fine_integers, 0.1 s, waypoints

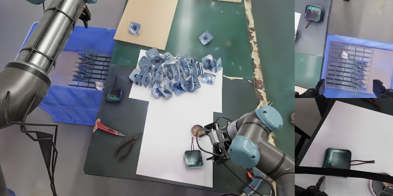R 349 -243 67, -12 37 -92, 95 33 1, 87. L 750 364 241, 0 0 -100, -17 98 0, 88. Camera 126 -41 902, 44 7 -89, 15 -99 0
34935,-24335,6716,-16275,-22841,-3332,8707,75040,36425,24088,2719,-31266,-62,8760

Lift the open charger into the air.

31614,-24748,5696,-17438,-21578,-3846,8724,75035,36475,24024,2567,-31275,-56,8760
